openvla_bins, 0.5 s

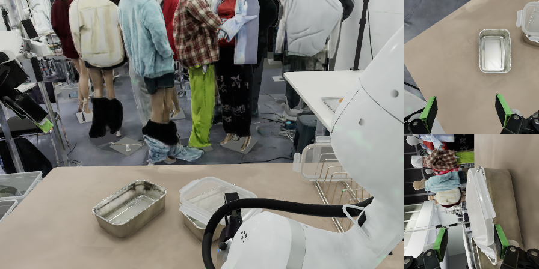R 65 180 720, -2 -25 97, 6 97 25, 64. L -365 -26 686, 23 60 77, 81 31 -49, 81. Camera 560, -5 -91 -41

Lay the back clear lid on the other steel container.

128 136 133 128 129 127 255 128 128 128 128 128 128 255
